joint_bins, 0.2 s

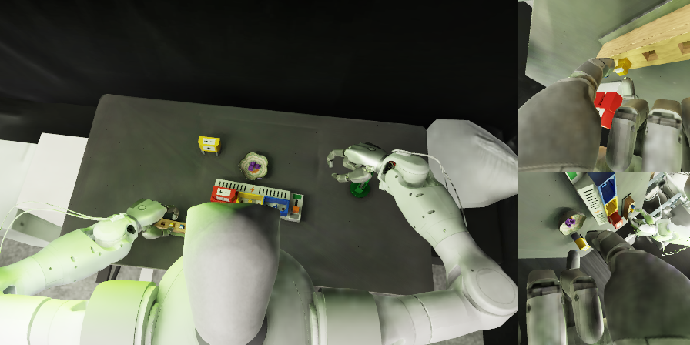R joints 72 -77 8 94 -82 15 28, 422 -262 190, -10 57 -81, -99 -17 0, 20, tips -49 -76 197, -46 -103 196, -29 -73 101, -9 -77 96, 10 -85 87. L joints 116 -85 -66 120 -102 -11 -5, 287 219 62, -5 -34 -94, 99 -15 0, 21, tips -44 81 194, -44 112 194, -23 80 98, -2 81 92, 15 86 84. Camera 33 -36 1199, 35 -1 -94, 1 -100 1

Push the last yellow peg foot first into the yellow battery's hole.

128 128 128 128 128 128 128 60 128 128 128 128 128 128 128 128 128 128 128 128 128 128 128 123 136 127 124 130 119 126 18 130 131 126 129 124 126 128 128 128 128 128 128 128 128 128
